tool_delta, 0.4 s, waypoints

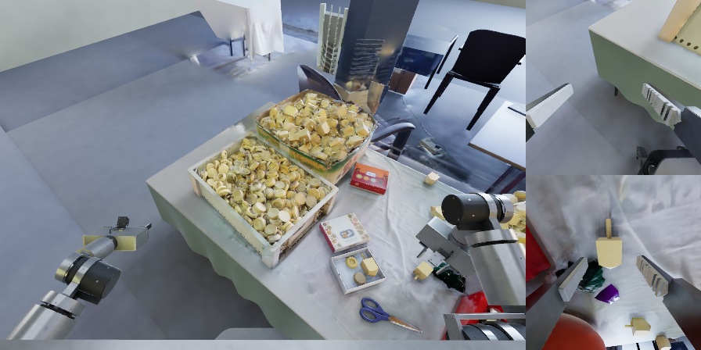R 499 743 303, 0 100 0, -58 0 81, 55. L -428 737 428, -1 67 74, 100 2 0, 78. Base. Camera 812, 0 75 67, 100 1 0

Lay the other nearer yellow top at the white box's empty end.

R500500527501500500495 L500499500500500499500 B500500500
